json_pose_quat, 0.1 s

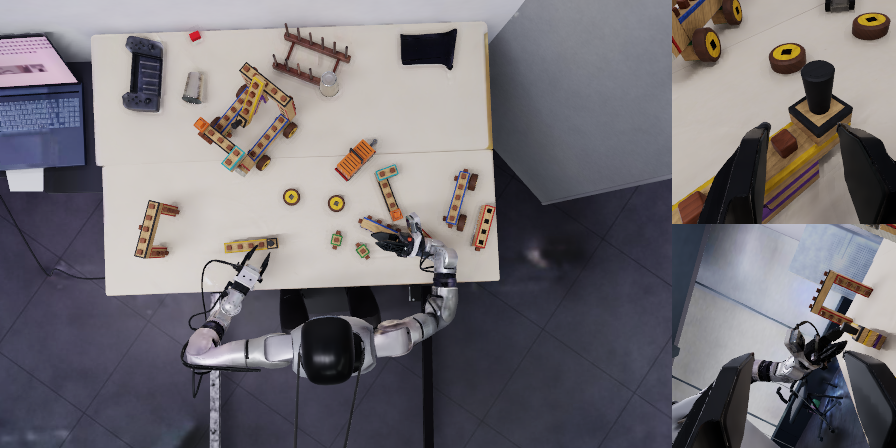R 249 -139 165, 26 94 24, 42 12 -90, 51. L 242 190 79, 80 -51 -31, -58 -80 -16, 37. Camera 240 -24 1505, 5 -1 -100, -9 -100 0
{"right": {"position": [0.249, -0.139, 0.165], "rotation": [0.747, -0.615, -0.034, -0.252], "gripper": 0.051}, "left": {"position": [0.242, 0.190, 0.079], "rotation": [0.117, 0.755, -0.294, 0.574], "gripper": 0.037}}

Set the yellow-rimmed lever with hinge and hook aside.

{"right": {"rotation": [0.747, -0.615, -0.034, -0.251]}, "left": {"position": [0.231, 0.174, 0.081], "rotation": [0.065, 0.744, -0.158, 0.646], "gripper": 0.036}}
